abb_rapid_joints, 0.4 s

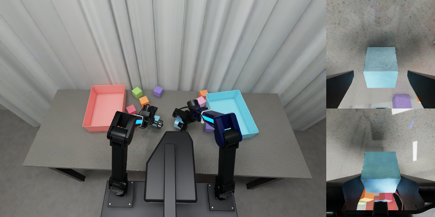R joints 16 121 74 -21 -19 -45, 409 -58 96, 20 45 -87, -91 42 1, 48. L joints -16 121 61 -2 3 5, 426 123 69, 44 -17 -88, 36 93 0, 82. Camera -119 23 1102, 53 3 -85, 3 -100 -2
T_ROB_R: MoveAbsJ [16.5,121.2,73.8,-21.4,-18.5,-45.4], vmax, fine, tool0;
T_ROB_R: g_MoveTo 48.3;
T_ROB_L: MoveAbsJ [-15.9,120.5,61.4,-1.7,2.7,4.8], vmax, fine, tool0;
T_ROB_L: g_MoveTo 82.4;

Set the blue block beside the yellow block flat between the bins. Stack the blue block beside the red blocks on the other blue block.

T_ROB_R: g_MoveTo 29.4;
T_ROB_L: MoveAbsJ [-16.4,130.1,68.1,2.1,1.8,3.1], vmax, fine, tool0;
T_ROB_L: g_MoveTo 43.2;
